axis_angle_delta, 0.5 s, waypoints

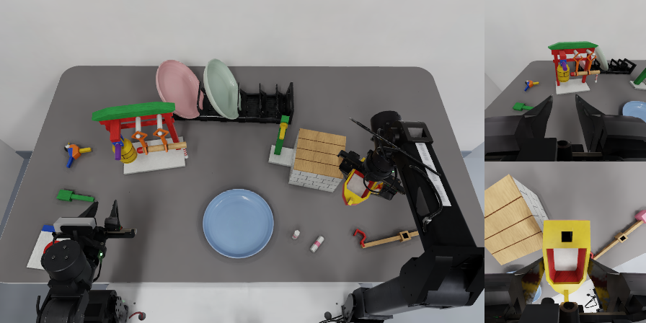R 304 -316 145, 5 3 -100, -58 -81 -5, 66. L 229 301 190, 94 1 -34, 1 -100 0, 40. Camera -3 -9 880, 45 -1 -89, 0 -100 1

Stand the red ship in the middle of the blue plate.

right position: -4.1 15.9 -1.1; rotation: 0.05 0.02 -1.00 38.6; gripper: 2.6
left position: 0.0 0.0 0.0; rotation: 0.82 0.52 -0.26 0.1; gripper: 4.0
